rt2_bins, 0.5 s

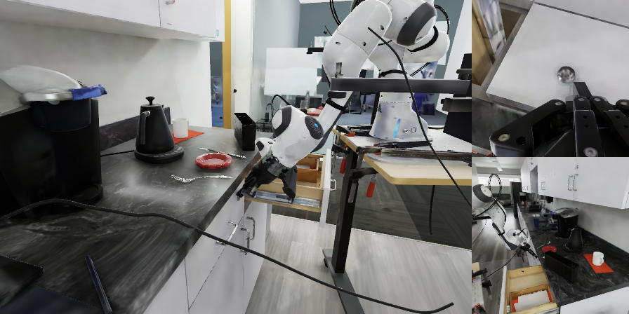R 588 289 131, 57 -31 -76, 17 95 -27, 0. Camera 562 1082 553, 5 -94 -34, -100 -5 0

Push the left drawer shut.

0 77 136 155 128 129 128 96
